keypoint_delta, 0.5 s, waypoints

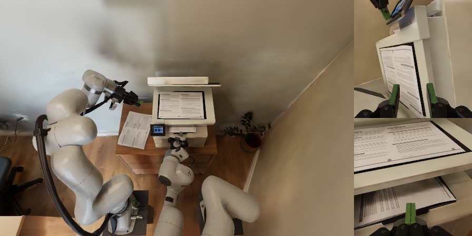R 34 1081 471, 24 37 89, 97 0 -26, 0. L -224 997 641, 82 52 -23, -51 85 13, 41. Camera 1348, 1 88 48, 100 -1 0

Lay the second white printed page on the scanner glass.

R499535535501491502501491502 L500500501502495500497503501
